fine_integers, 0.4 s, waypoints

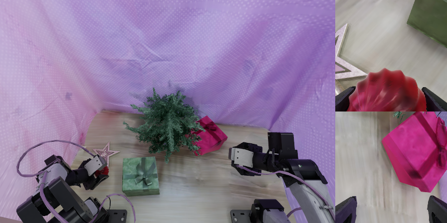R 192 -227 189, 48 49 -72, 87 -16 47, 63. L 179 337 69, 45 -46 -77, -77 -63 -6, 59. Camera -101 19 828, 64 3 -77, 1 -100 -3
19159,-22721,18865,-20793,-20239,-11620,6283,17911,33725,6950,24701,-12031,9403,5902

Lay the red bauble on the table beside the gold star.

19114,-22685,18865,-20821,-20252,-11540,6256,17946,33684,3488,24727,-12081,9338,5370
